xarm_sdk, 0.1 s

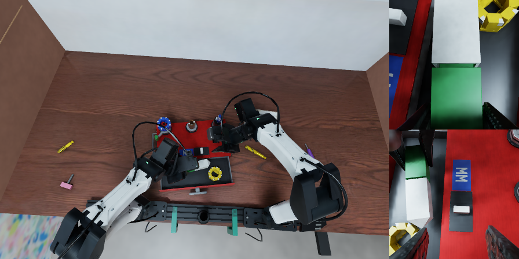R 249 -14 148, -13 69 -71, 98 19 0, 46. L 166 89 75, 17 -52 -84, -95 -33 1, 30. Camera -15 52 931, 38 1 -92, 7 -100 1
right.set_servo_cartesian([248.9, -14.2, 148.4, 179.9, -44.6, 100.9])
right.set_gripper_position(400)
left.set_servo_cartesian([165.7, 88.9, 74.5, 179.3, -32.9, -70.6])
left.set_gripper_position(260)

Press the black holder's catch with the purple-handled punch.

right.set_servo_cartesian([248.4, -42.7, 134.6, 180.5, -42.0, 95.9])
right.set_gripper_position(401)
left.set_servo_cartesian([163.3, 94.2, 62.0, 178.5, -31.8, -70.5])
left.set_gripper_position(0)
